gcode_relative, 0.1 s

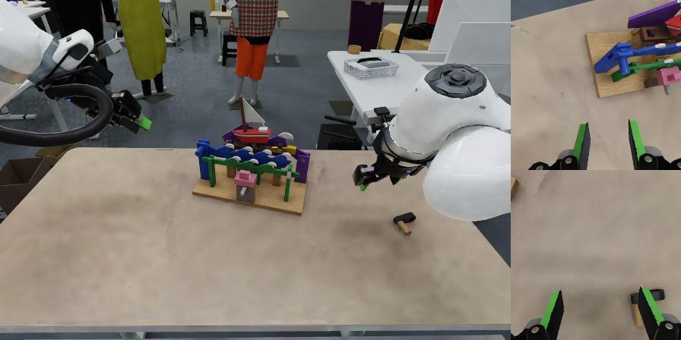R 444 -308 123, 46 -10 -88, 10 -98 16, 75. L 512 255 235, 32 -55 -78, -38 -82 43, 41. Camera -75 5 557, 79 -3 -61, -2 -100 2

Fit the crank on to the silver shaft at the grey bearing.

T1 G91 G1 X-2.6 Y-7.6 Z-3.7 A0.2 B0.8 C0.7 S75.0
T2 G91 G1 X0.0 Y0.0 Z0.0 A0.0 B0.0 C0.0 S40.2
